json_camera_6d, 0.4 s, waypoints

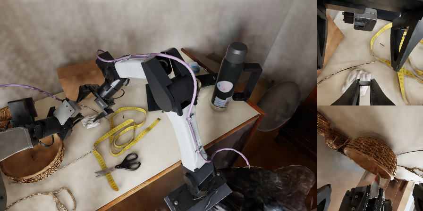R -264 18 745, -72 65 23, 67 74 -2, 89. L -288 41 725, 50 -22 84, 68 69 -23, 11. Camera 712, 1 -67 -74
{"right": {"position": [-0.264, 0.018, 0.745], "rotation": [0.181, -0.140, 0.973, 0.668, 0.744, -0.017], "gripper": 0.089}, "left": {"position": [-0.288, 0.041, 0.725], "rotation": [0.534, -0.685, -0.496, 0.683, 0.695, -0.226], "gripper": 0.011}}

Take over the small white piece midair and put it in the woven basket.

{"right": {"position": [-0.250, 0.017, 0.751], "rotation": [-0.062, -0.411, 0.910, 0.781, 0.547, 0.301], "gripper": 0.090}, "left": {"position": [-0.335, 0.066, 0.693], "rotation": [0.375, -0.902, -0.212, 0.839, 0.428, -0.336], "gripper": 0.007}}
